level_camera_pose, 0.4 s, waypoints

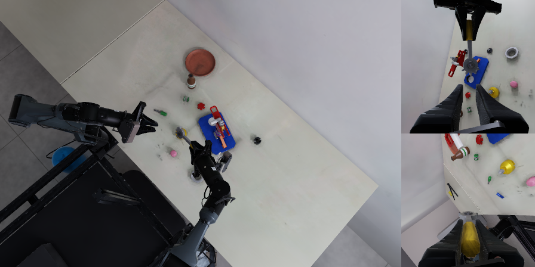R -26 1060 246, -42 45 79, -29 76 -58, 18. L -173 1014 308, 82 58 -2, -46 63 -62, 20. Camera 1337, 0 96 27, 100 0 0
R494765311458545579471576442018 L457753327582558498454563438020

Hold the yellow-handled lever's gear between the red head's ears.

R526778299485554583512584447000 L457753327581558498454563438021
